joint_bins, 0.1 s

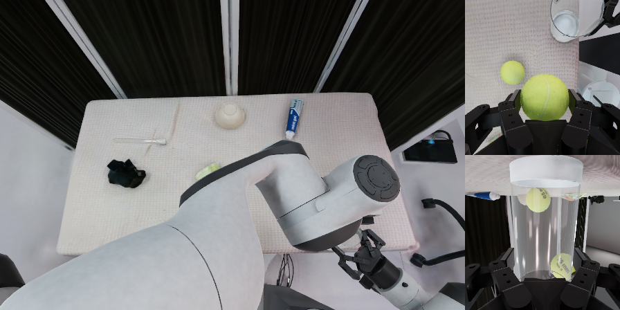R joints 40 -58 -130 -160 22 128 -17, 274 -307 104, 64 77 2, -77 64 0, 71. L joints -27 4 -28 -129 4 134 -18, 315 -181 206, 3 -1 -100, -99 -9 -3, 58. Camera 181 11 858, 38 3 -92, 10 -100 1

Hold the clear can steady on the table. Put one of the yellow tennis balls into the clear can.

128 128 128 128 128 128 128 96 125 132 127 134 131 125 124 54
